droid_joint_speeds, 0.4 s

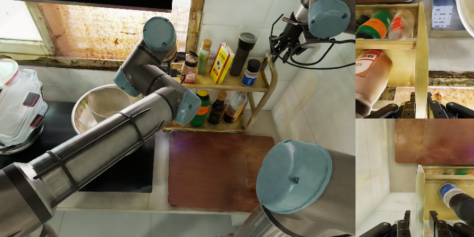R joints 74 -77 65 -87 -90 -16, 633 -344 419, 14 -3 -99, 0 100 -3, 33. L joints 49 -82 93 -133 -69 -35, 650 45 361, 61 -5 -79, 1 100 -6, 17. Camera 12 36 919, 57 -5 -82, 2 -100 7

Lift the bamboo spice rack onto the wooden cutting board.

[0.00, -0.01, 0.07, -0.06, 0.00, 0.00, 0.62, 0.00, 0.00, -0.01, 0.01, 0.00, 0.00, 1.00]
